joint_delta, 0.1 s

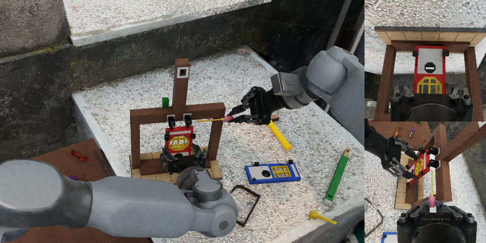R joints -124 -57 69 58 61 17 -54, 699 -211 204, 37 53 -76, 86 11 50, 14. L joints 151 90 -95 -81 55 20 78, 681 -86 119, 91 11 -39, -12 99 -1, 70. Camera 2 3 869, 71 -10 -69, -7 -100 7

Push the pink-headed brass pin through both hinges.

R492495503490504511496486 L501501500502500498499459
